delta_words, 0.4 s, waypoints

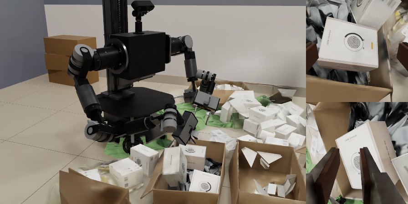R 211 665 1259, 46 76 45, -48 65 -59, 18. L 267 637 1448, -35 66 -66, -93 -30 19, 74. Base. Camera 947, 0 34 94, 100 0 0

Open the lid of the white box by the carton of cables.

R right 55 down 35 away 25 tipaway 0 close 18 L left 70 down 41 near 18 cw 4 tipright 1 B500500500
